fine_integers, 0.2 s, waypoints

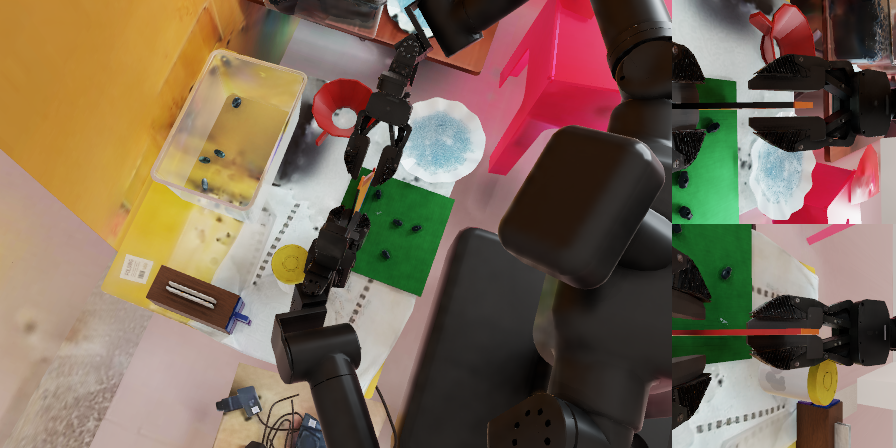R 354 -180 100, 5 87 -50, 100 -5 1, 29. L 354 -98 96, -4 -87 -50, -100 5 -1, 4. Camera 252 300 1317, 10 -29 -95, -95 -32 0
35399,-18038,10045,-16247,-15523,-9501,2879,35409,-9826,9553,15352,-16161,8986,431

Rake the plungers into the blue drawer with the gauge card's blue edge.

35157,-17571,9540,-16281,-15506,-9407,2840,35406,-9828,9554,15334,-16165,9001,0
